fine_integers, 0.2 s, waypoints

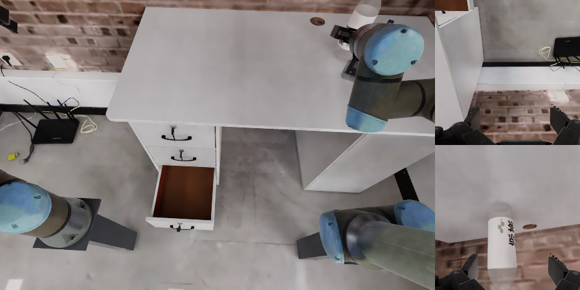R 473 -378 163, 83 -27 -48, 34 94 6, 87. L 373 540 228, 48 1 -87, -2 100 1, 88. Camera -112 -15 560, 49 2 -87, 5 -100 0
47304,-37837,16323,3921,20405,-1501,8683,37346,53978,22842,-175,26351,150,8756

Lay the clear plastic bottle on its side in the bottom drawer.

54906,-42094,13923,3574,20352,-2025,8704,37346,53978,22844,-175,26351,150,8760
